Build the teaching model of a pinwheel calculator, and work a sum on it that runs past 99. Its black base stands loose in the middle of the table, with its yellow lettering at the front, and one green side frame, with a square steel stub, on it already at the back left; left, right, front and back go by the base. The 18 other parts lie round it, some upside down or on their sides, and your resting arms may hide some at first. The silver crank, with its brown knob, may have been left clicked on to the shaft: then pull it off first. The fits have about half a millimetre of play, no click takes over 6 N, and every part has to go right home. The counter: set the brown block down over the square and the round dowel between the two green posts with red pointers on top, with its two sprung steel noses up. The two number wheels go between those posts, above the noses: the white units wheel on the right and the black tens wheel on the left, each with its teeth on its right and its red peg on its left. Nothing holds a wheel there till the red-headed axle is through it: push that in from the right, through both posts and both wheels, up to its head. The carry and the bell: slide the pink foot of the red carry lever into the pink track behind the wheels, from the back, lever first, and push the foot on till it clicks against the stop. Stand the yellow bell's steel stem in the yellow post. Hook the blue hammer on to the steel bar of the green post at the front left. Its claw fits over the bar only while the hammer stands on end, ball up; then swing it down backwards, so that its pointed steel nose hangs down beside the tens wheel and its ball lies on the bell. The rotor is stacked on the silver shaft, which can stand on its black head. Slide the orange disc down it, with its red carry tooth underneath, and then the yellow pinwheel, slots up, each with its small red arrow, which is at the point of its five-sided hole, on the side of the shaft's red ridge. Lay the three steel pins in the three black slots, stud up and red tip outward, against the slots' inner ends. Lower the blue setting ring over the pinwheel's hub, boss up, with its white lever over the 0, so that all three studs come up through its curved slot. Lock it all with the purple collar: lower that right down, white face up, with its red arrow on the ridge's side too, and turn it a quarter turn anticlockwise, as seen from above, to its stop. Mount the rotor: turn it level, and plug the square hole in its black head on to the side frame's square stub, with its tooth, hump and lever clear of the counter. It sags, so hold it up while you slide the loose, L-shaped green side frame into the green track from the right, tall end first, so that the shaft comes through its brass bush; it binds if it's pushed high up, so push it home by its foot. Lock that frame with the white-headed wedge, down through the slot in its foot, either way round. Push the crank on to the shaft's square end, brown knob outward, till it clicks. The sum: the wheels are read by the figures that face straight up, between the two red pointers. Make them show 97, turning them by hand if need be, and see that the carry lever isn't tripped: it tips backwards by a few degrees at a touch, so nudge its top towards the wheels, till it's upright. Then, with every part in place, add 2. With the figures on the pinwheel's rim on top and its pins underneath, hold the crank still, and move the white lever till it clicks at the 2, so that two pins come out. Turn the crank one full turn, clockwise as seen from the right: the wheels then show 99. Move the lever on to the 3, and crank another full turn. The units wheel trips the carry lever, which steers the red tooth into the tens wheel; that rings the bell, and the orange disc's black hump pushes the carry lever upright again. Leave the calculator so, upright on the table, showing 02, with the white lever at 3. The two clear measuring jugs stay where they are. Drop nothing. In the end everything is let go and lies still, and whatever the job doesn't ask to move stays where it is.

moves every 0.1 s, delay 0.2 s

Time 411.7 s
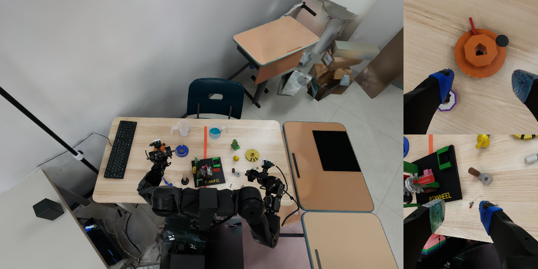C560 R566766347467575557590543495036e567737265 L441801397476570567594501533062e440739313

L498505505
L498505506
L498505505
L497505504
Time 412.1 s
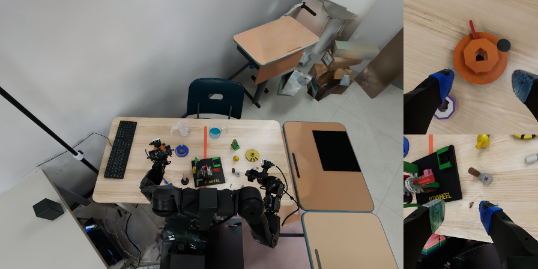C560 R566766347467575557590543495036e567737265 L440803400475571566594501534062e442739316

L498506505
L498506505
L498505505
L498504504
